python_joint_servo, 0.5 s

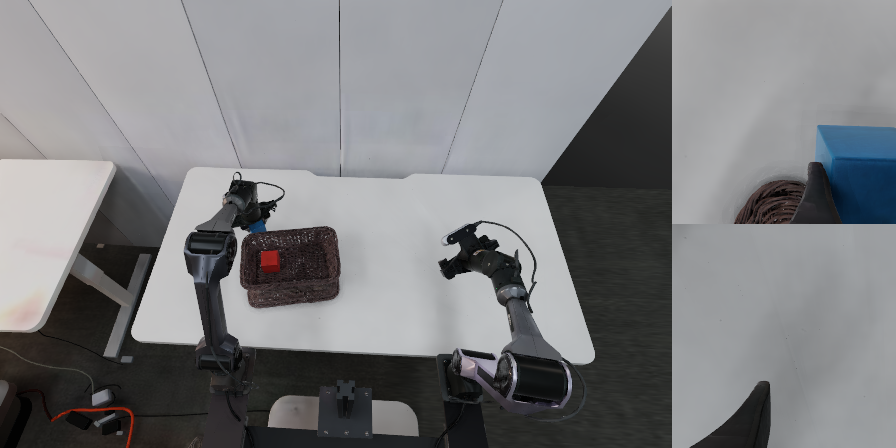R joints -8 65 -39 16 35 -50, 286 -307 209, 55 12 -83, 47 -86 19, 98. L joints -2 121 -89 5 54 -40, 445 306 102, 12 9 -99, 57 -82 0, 49. Camera -182 9 1105, 53 3 -85, 2 -100 -1
right.servo_j([-0.134, 1.129, -0.681, 0.278, 0.611, -0.874])
right.gripper.move(0.098)
left.servo_j([-0.041, 2.119, -1.560, 0.094, 0.949, -0.693])
left.gripper.move(0.049)

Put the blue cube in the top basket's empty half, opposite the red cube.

right.gripper.move(0.099)
left.servo_j([-0.167, 1.980, -1.590, 0.115, 1.047, -0.575])
left.gripper.move(0.007)
